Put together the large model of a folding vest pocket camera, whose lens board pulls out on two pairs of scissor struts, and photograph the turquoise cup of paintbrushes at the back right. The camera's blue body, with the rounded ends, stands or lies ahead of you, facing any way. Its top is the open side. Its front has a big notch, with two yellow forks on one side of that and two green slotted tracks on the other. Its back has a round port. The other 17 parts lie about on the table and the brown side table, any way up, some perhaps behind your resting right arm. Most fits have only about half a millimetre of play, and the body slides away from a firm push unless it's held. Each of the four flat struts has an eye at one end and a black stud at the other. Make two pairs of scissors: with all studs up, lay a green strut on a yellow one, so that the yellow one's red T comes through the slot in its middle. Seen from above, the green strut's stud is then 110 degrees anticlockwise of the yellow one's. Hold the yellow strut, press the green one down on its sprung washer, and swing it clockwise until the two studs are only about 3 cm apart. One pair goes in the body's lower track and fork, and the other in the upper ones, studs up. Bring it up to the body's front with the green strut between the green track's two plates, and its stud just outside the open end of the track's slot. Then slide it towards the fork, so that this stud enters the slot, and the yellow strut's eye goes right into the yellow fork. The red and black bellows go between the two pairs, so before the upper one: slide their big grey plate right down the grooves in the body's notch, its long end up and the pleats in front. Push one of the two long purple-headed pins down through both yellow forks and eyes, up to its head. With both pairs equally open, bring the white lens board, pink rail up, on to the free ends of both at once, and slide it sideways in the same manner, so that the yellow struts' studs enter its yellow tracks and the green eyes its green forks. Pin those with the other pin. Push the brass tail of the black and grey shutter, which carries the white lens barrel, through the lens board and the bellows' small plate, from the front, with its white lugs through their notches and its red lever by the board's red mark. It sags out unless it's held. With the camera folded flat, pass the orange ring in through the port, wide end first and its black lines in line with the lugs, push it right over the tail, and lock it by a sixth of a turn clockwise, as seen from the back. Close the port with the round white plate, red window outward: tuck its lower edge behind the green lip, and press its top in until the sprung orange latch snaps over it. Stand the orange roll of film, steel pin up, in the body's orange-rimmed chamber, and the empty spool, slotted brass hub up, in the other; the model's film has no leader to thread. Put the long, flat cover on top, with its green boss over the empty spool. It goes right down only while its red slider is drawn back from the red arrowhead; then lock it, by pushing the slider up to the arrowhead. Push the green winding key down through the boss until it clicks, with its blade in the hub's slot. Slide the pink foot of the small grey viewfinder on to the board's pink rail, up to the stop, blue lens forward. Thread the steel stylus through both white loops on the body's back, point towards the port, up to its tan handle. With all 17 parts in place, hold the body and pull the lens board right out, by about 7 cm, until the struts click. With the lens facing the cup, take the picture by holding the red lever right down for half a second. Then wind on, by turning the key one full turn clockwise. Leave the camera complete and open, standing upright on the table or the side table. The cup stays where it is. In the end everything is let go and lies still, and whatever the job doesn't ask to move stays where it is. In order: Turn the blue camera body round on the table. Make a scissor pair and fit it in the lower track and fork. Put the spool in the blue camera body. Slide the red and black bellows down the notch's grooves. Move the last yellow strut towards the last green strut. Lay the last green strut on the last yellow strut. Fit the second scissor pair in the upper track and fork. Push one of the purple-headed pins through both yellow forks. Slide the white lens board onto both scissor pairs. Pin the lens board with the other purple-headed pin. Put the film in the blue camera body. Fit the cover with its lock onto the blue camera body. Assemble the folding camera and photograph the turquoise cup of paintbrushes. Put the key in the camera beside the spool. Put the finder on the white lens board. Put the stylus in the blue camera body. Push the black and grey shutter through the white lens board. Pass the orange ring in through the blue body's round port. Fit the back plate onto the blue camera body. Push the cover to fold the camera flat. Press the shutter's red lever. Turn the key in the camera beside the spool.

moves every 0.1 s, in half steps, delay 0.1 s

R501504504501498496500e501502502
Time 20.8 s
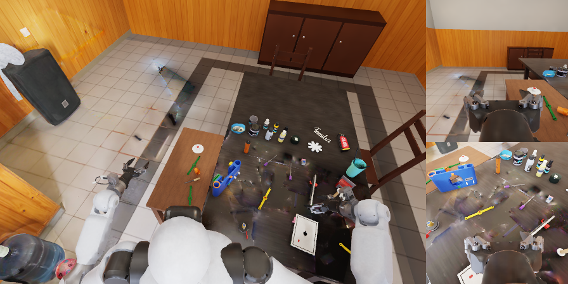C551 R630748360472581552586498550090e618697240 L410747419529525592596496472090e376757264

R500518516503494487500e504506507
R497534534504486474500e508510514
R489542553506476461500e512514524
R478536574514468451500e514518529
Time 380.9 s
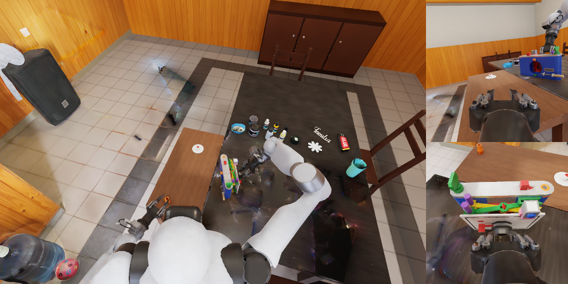C551 R549780412449586494488499599036e599670340 L448774376553514584583515446038e376736232

L526496481518548545500e425440567
L528504474518554551500e424430580
L526510466519562555500e427422592
L521516461517566558500e432414605
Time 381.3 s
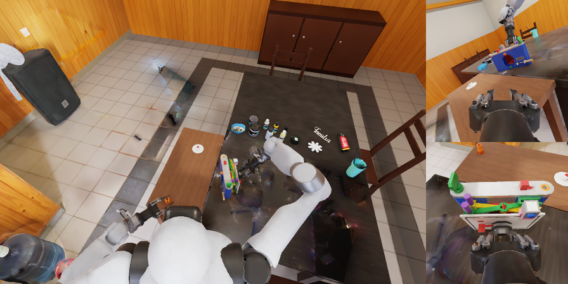C551 R549780412449586494488499599036e599670340 L455774371574526562548545425038e362724247

L511526462518568561500e441410615
L502530462519572563500e454406624
L487534468519574565500e469404632
L475532478519574565500e484404635
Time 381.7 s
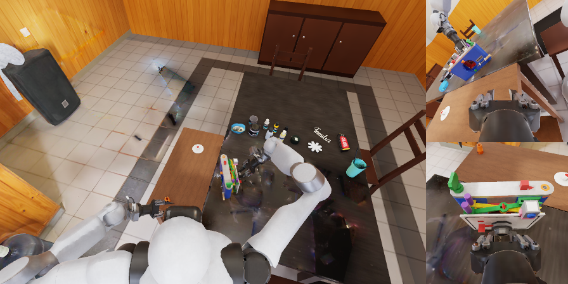C551 R549780412449586494488499599036e599670340 L457780361579556527482562424038e351706270

L466528490519572565500e500408634
L464520503521570563500e515414635
L459512519522566560500e529418627
L464502534521562556500e540426620
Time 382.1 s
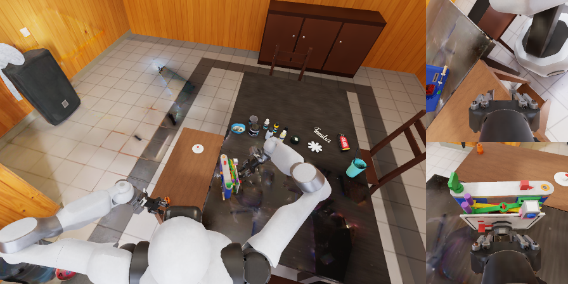C551 R549780412449586494488499599036e599670340 L449786359552585502423548457038e352688297

L471492545522558552500e548434611
L480486551520552546500e553444598
L490482550519546541500e553454583
L499480550519540532500e549462570
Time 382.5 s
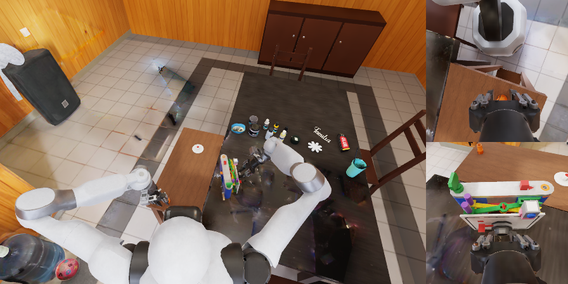C551 R549780412449586494488499599036e599670340 L443784367518598501402518498038e361675318

L505480542515532525500e543470553
L504484532511522518500e533480539
L506488521507514511500e520488522
L500496508503506505500e509496510
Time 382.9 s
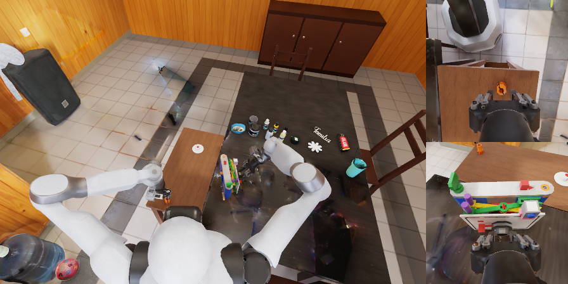C551 R549780412449586494488499599036e599670340 L444781374503600509402501519038e368669328

L499498504
hold
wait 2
L501510502
L503520503500498500500
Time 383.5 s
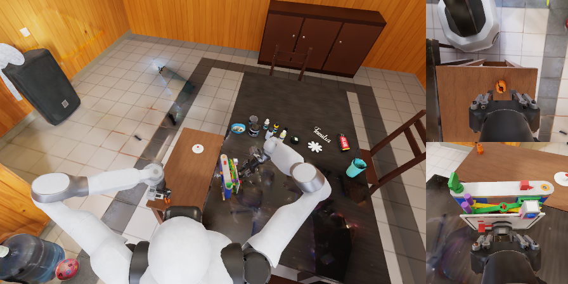C551 R549780412449586494488499599036e599670340 L444781375502600510402500521038e369669329

L502526501
L499524502
L499522502
L501518502
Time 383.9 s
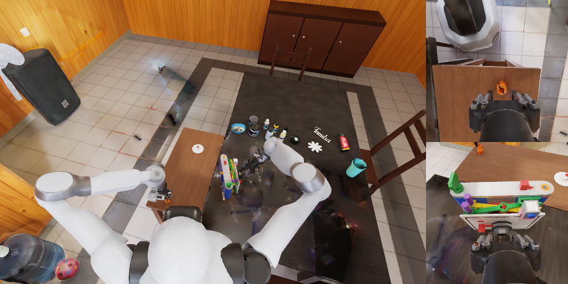C551 R549780412449586494488499599036e599670340 L444785376502600510402500520038e370671331

L499518502e511492510
L499518502e510490508
L497516503
L499510502
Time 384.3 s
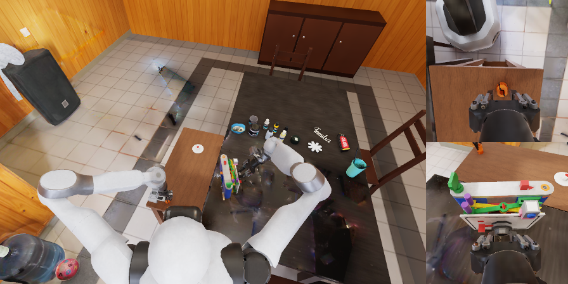C551 R549780412449586494488499599036e599670340 L444788376502600510402500520038e371670333

L498506501
hold
hold
hold
L498502501500500500461
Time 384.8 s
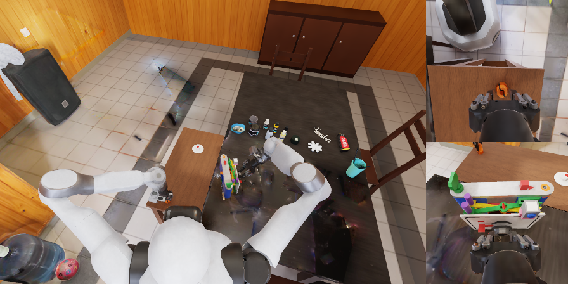C551 R549780412449586494488499599036e599670340 L444789376502600510402500520038e372671333

L498502501500500500461
L500500500500500500472
L500500500500500500475
L500500500500500500475
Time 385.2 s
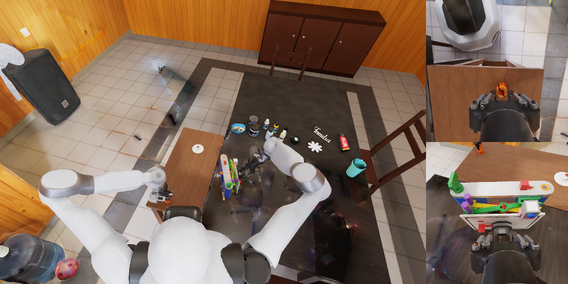C551 R549780412449586494488499599036e599670340 L444789376502600510402500520025e372670333

L500500500500500500475
L500458500
L500416500
L504388509
L504386507
L502432508
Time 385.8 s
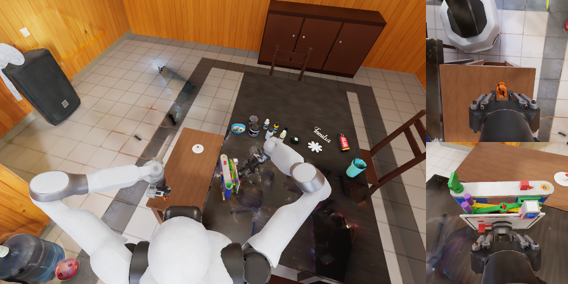C551 R549780412449586494488499599036e599670340 L444774376501600508402500519024e371664328

L502474508
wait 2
L503500497e500500500
L509502494497496497490e501502504
L520506489492490492490e502506508
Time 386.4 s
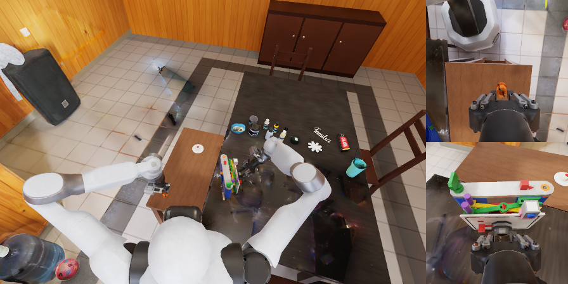C551 R549780412449586494488499599036e599670340 L444768376502600509402500519024e370662326

L530510488487486489490e504510515
L540514487484482486490e508514521
L550516485481476482490e509518525
L558516483476470479490e509522527
